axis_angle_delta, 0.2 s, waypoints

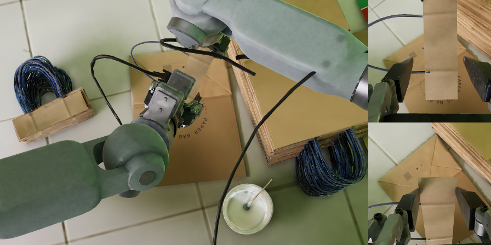R 543 -56 215, 17 -6 -98, -50 -87 -3, 43. L 468 -11 203, 62 -26 -74, -48 -87 -9, 60. Camera 121 1 1194, 27 -1 -96, -4 -100 0

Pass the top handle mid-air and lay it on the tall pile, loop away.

right position: 0.0 -0.7 0.3; rotation: 0.19 0.61 -0.77 2.2; gripper: 3.7
left position: -1.5 3.6 0.9; rotation: 0.19 0.38 -0.90 5.5; gripper: 6.0
